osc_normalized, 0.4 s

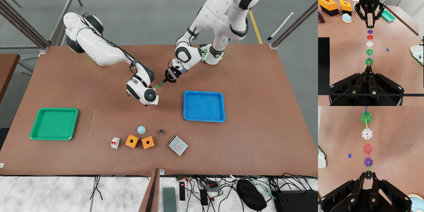R 460 -130 112, -28 -27 -92, 71 59 -39, 30. L 293 63 108, 16 -65 -74, -70 -60 38, 2. Camera 848 29 1043, -34 -1 -94, 0 100 -1

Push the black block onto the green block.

[-0.001, 0.002, 0.001, 0.000, 0.000, 0.000, 0.99, 0.001, -0.001, 0.002, 0.000, 0.000, 0.000, 1.00]
